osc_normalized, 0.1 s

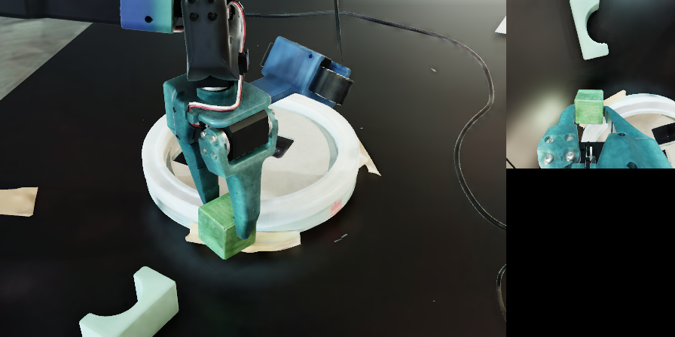R 241 43 54, 1 -4 -100, -84 54 -3, 28. Camera 368 -316 373, -23 77 -60, 96 28 -2

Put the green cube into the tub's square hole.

[-0.107, 0.169, 0.004, -0.016, 0.043, 0.170, 0.79]
